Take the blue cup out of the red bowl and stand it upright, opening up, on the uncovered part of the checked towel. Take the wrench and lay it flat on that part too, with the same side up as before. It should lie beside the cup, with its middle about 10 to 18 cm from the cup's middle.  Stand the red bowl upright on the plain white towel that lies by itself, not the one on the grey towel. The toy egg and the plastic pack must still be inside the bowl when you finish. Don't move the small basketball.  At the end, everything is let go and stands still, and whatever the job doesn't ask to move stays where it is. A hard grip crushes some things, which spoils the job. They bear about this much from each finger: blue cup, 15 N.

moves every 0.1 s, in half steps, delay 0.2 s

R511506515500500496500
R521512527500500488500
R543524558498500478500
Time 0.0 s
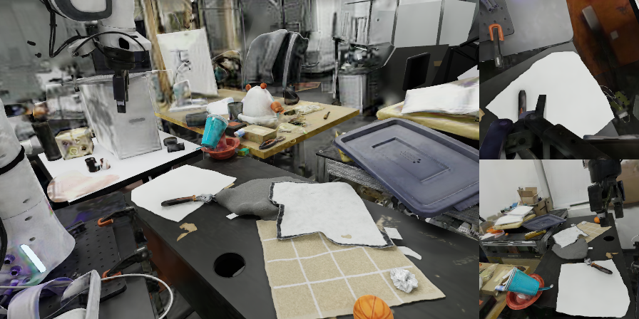C525 R409543446477597509475485596088e351443351

R565534583498502469500
R586544607495502459500
R598552623494502455500
R605556635497498455500
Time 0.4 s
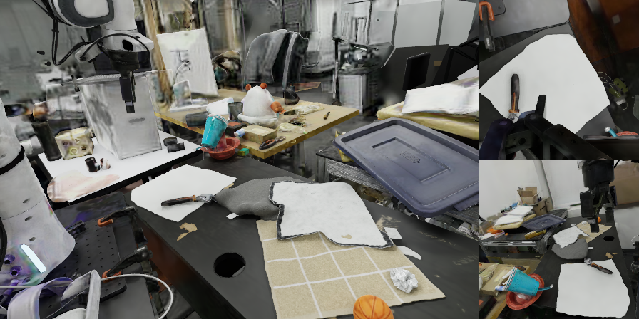C525 R415547455491599510473488596088e356441358

R606558644501492458500
R606558649506480459500
R605560651511472463500
R604560653517458467500
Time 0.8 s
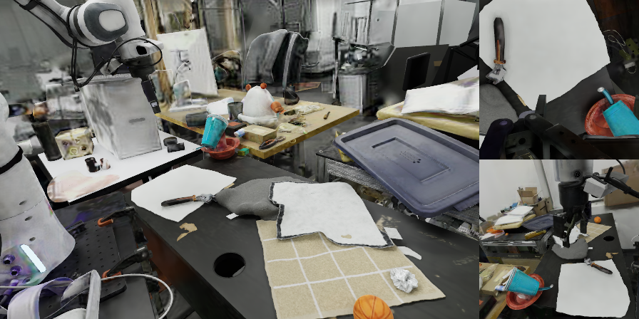C525 R430554473517598509466497594088e369439373

R601560652520448472500
R592560645523438475500
R587562637522434478500
R574570619519436482500
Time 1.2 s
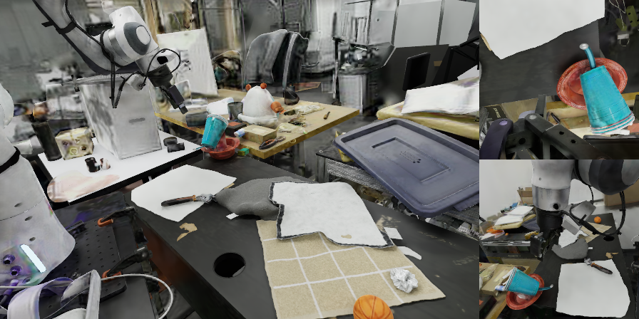C525 R443561491531593521446499584088e388441384

R565576606518440483500
R542572584513454487500
R527562565511464491500
R514536547509478495500
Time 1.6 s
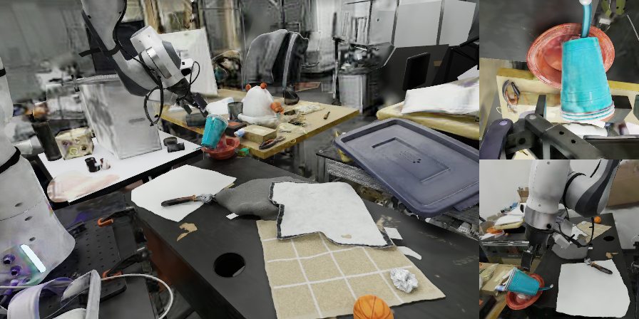C525 R455572507531586541420500560088e409451393

R508514533507488496500
R503498521505496497500
R504490514
R501490509
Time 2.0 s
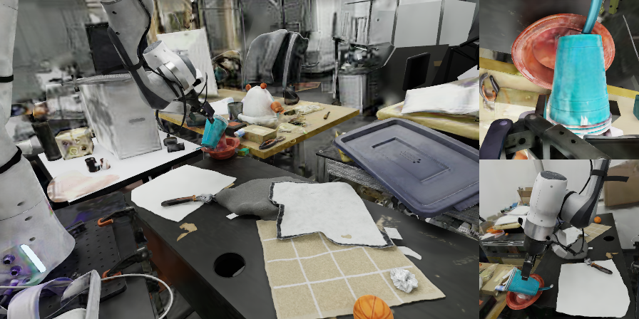C525 R457578511528585545415500553088e416456398

R503492505
R502494503
R503496501
hold
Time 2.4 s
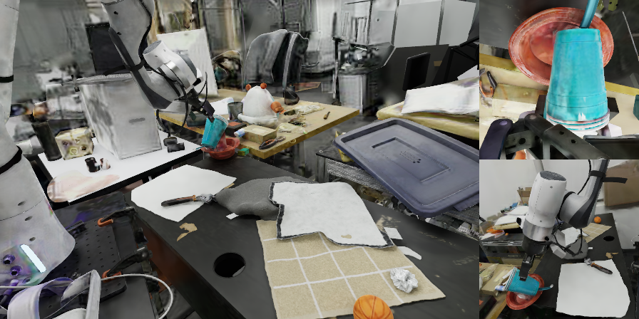C525 R457577512528584546415500553088e416457399

hold
hold
hold
R501516502
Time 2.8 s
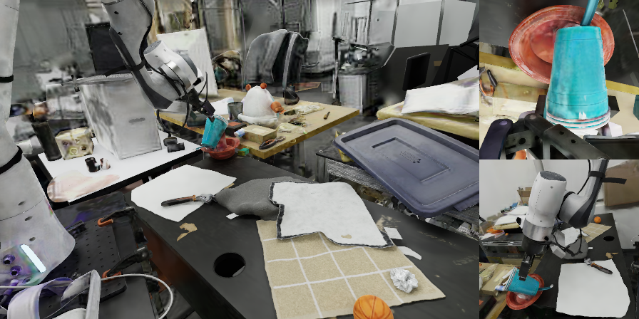C525 R457577513528584547415500553088e416457399

R505532504
R509556511498502501500
R514576520
R516584530499502503500
R520584537
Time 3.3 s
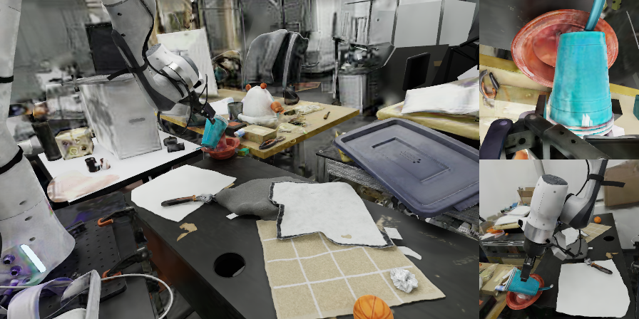C525 R458580512530584546415501553088e416458401

R521572543
R522562545
R524552544
R522546541
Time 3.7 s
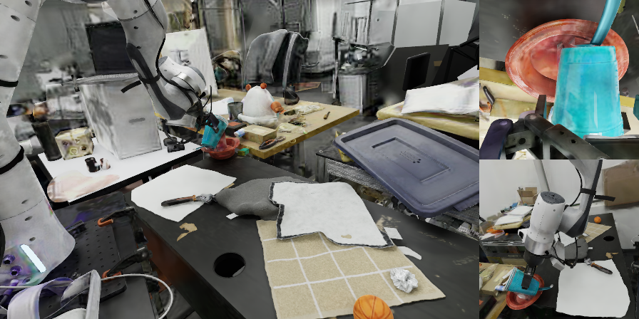C525 R460590515530584545416501554088e420465407

R516534530
R510526522
R507516512
R505512509
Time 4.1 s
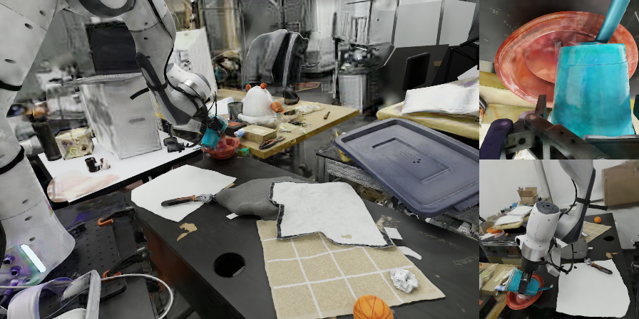C525 R462595520529584546416500554088e423471411

R505510504
R503510505
R502510503
R501508502
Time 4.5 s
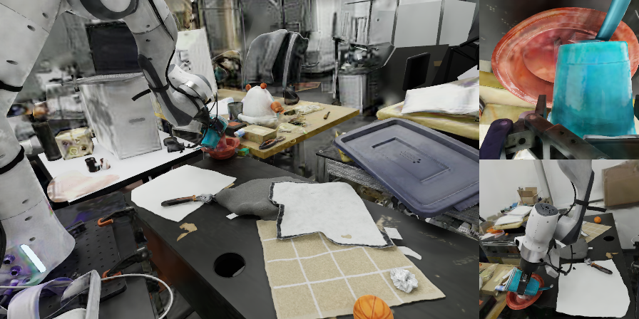C525 R463596521529584546416499554088e424472411

R503504501
hold
hold
hold
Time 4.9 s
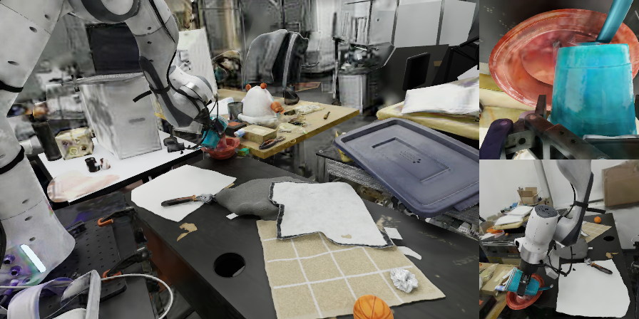C525 R463597521529584546416499554088e424473412

hold
hold
hold
R503492505500502500495
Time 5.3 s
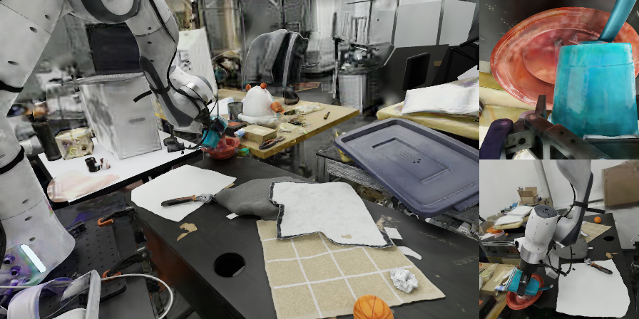C525 R463597521529584546416500554088e424473412

R508486514500502500495
R512478521
R511474523
R513474522
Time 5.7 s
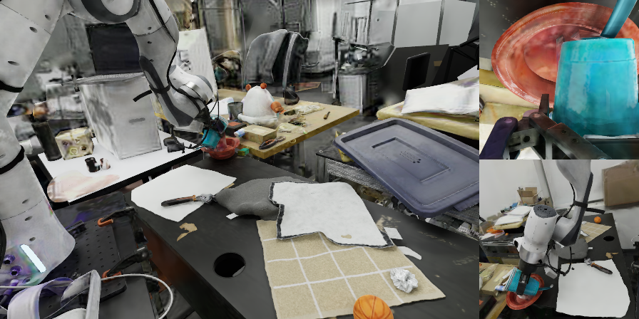C525 R465596522530584545416501554082e424473412

R514476520
R515476517
R516476519
R515472517
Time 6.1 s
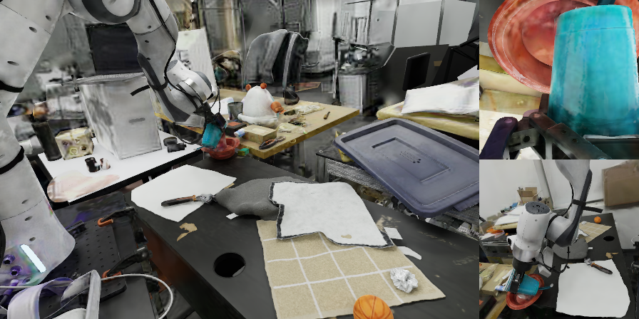C525 R466592526531584545416502554082e425473412

R513470518
R510454513505502501500
R508438509511502498500
R506420503515502494500
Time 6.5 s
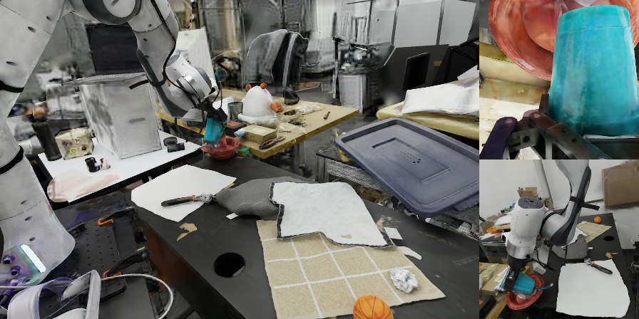C525 R468587529531584546416502554082e425472410

R502404499520502491500
R500394493523502489500
R495394487525502488500
R491404484523504491500
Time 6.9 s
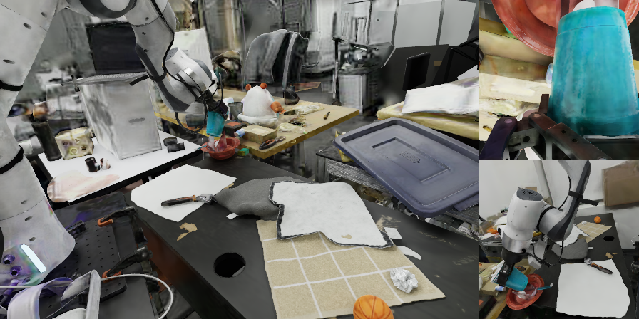C525 R470577532534578552415502553082e422469409

R490414483519504493500
R491440484512504497500
R489464485508502502500
R488484484505502504500
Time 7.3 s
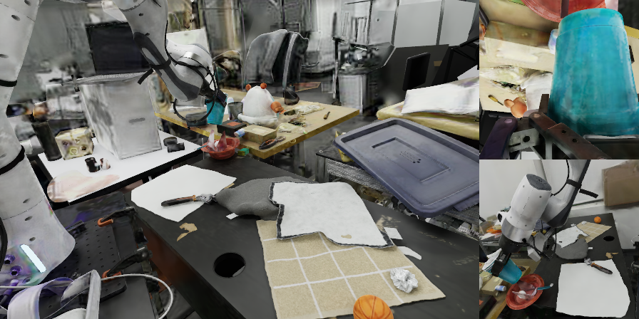C525 R470566532539571559415503553082e418464408

R486496485503502505500
R486496485
R486496485
R489494485
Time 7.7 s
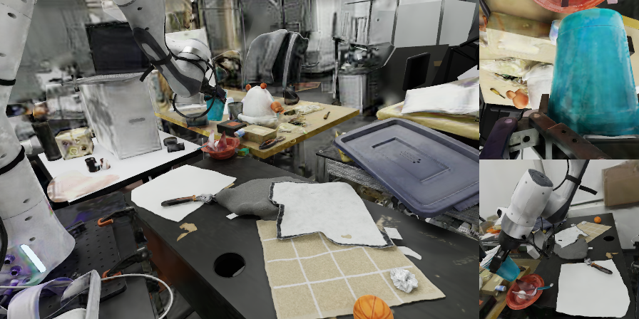C525 R470563531540569560416502554082e417462407

R493494488
R496494493
R498496497
hold
